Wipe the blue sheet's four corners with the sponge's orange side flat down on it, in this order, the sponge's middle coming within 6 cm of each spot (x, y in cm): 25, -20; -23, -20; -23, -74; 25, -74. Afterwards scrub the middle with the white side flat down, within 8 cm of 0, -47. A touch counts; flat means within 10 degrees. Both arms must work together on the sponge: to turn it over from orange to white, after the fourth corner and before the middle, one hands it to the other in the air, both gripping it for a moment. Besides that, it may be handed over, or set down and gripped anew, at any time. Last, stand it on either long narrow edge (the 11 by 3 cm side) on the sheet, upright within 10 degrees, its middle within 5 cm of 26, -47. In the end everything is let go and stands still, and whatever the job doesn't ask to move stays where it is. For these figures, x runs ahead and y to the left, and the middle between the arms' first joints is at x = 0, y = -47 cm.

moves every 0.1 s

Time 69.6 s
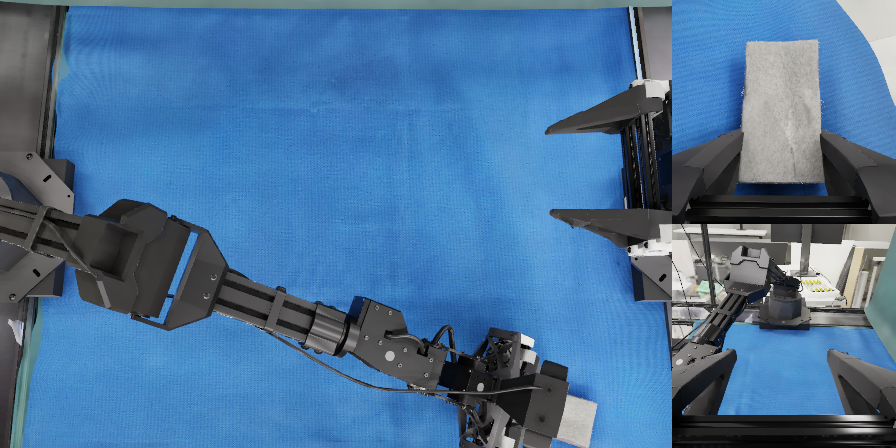C577 R548627289400501502502495600069 L565699234571565474468498405046

L499489514501498501490
L500474533501495501490
L501460551501492501490
L504461575500488500490
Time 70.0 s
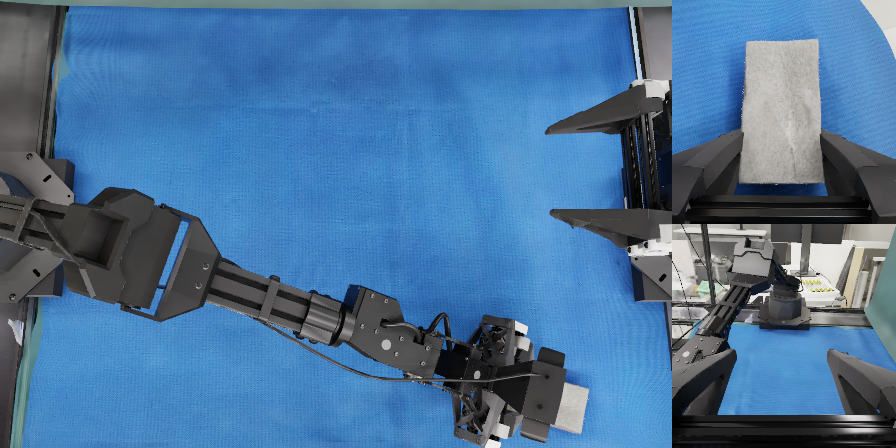C577 R548627289400501502502495600069 L563698238569568476469498405046

L508463592500486497490
L510466598499485496490
L509467594499485495490
L507467588500485495490
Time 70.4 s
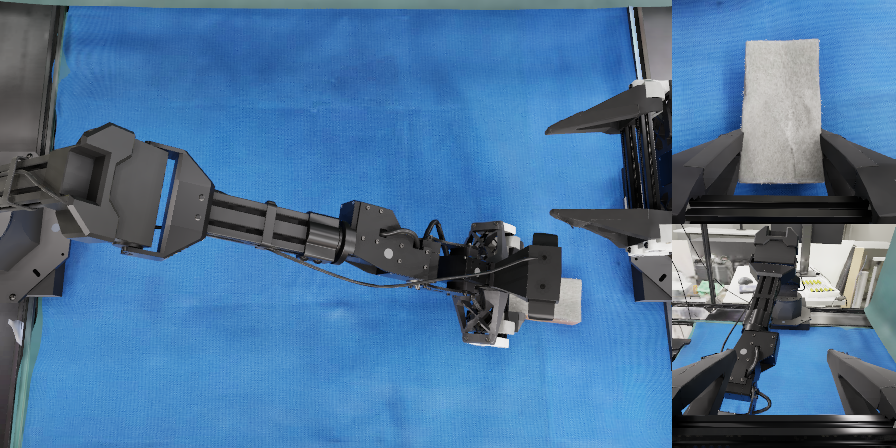C577 R548627289400501502502495600069 L564697273570570490488498401046

L506467585500486494490
L507468585500486494490
L507468587500486494490
L506468588501486495490
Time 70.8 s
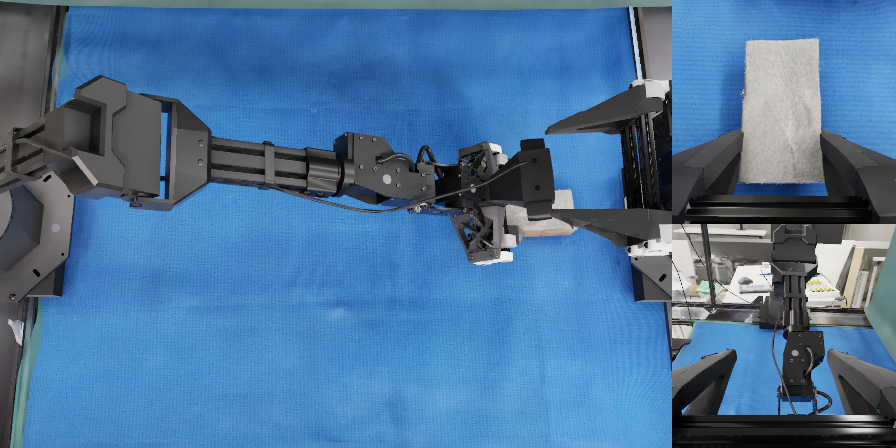C577 R548627289400501502502495600069 L564696301571570501504498400046

L507468589501486495490
L508469589501487494490
L506477589501487495490
L505488580501488496490
